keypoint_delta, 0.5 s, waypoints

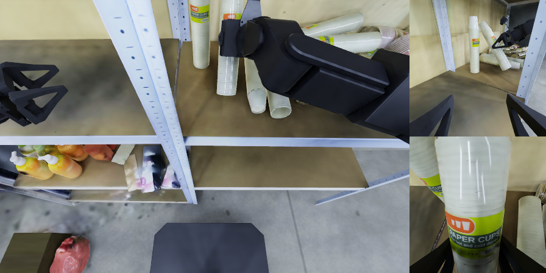R 62 267 423, -29 51 81, 96 19 23, 48. L -302 262 280, 82 -1 57, 57 0 -82, 67. Base. Camera 406, 0 87 49, 100 0 0

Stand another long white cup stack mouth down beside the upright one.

R449532452531394543513372536 L500500500503500496497500504 B500500500
